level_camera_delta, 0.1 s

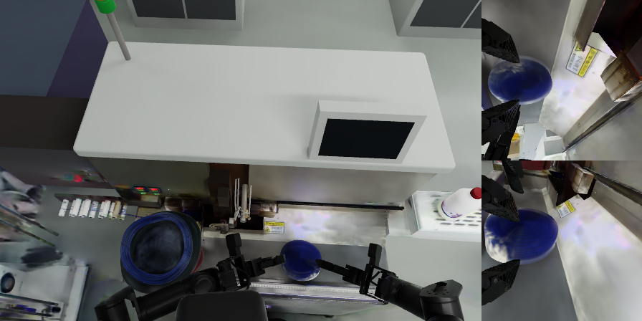R 293 1297 248, -69 59 42, 64 76 -3, 61. L 133 1257 259, 72 59 36, 64 -77 -3, 61. Camera 1342, 0 88 47, 100 1 0

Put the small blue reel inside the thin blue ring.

R502500502500501500498 L500500500500500500499
